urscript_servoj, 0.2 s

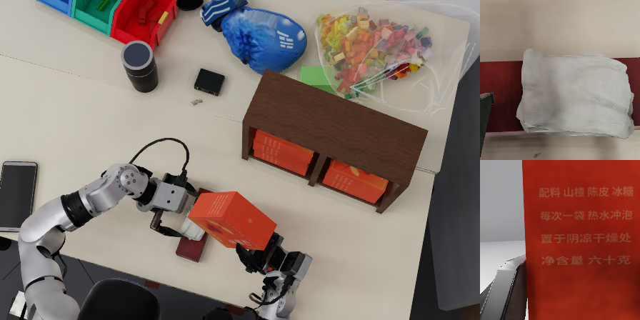R joints -13 -21 -6 -5 76 0 68, 251 -128 241, 20 53 82, 98 -18 -13, 49. L joints -62 45 -45 1 -29 33 -64, 282 6 76, -6 -75 -66, -100 7 0, 81. Camera 42 -174 1392, 28 8 -96, 30 -95 0
servoj([-0.2274, -0.3683, -0.1112, -0.0819, 1.3339, -0.0042, 1.1871]) # right
rq_move(101) # right
servoj([-1.0793, 0.7916, -0.7904, 0.0193, -0.5116, 0.5815, -1.1188]) # left
rq_move(2) # left

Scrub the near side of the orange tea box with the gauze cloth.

rq_move(235) # right
servoj([-1.0659, 0.7193, -0.8408, 0.0999, -0.4581, 0.5042, -1.1155]) # left
rq_move(1) # left
